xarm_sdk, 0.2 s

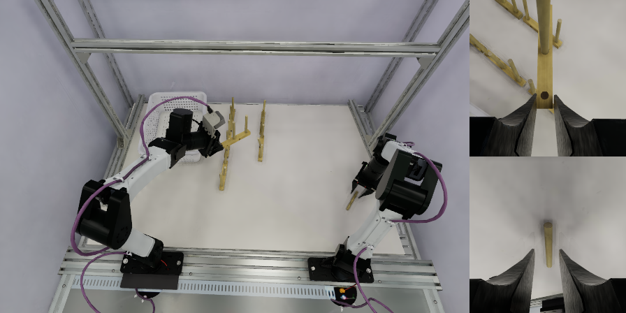R 278 -419 30, 0 0 -100, -59 -81 0, 26. L 363 100 195, 51 -72 -47, -81 -58 1, 18. Camera -181 15 928, 56 3 -83, 4 -100 -1
right.set_servo_cartesian([277.9, -418.9, 30.3, -179.7, -0.1, -35.9])
right.set_gripper_position(261)
left.set_servo_cartesian([363.5, 99.8, 195.4, 178.7, -62.2, -53.1])
left.set_gripper_position(177)

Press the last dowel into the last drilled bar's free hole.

right.set_servo_cartesian([269.8, -416.8, 13.9, -180.1, 1.3, -34.9])
right.set_gripper_position(266)
left.set_servo_cartesian([363.5, 99.8, 195.2, 178.7, -62.1, -53.1])
left.set_gripper_position(0)
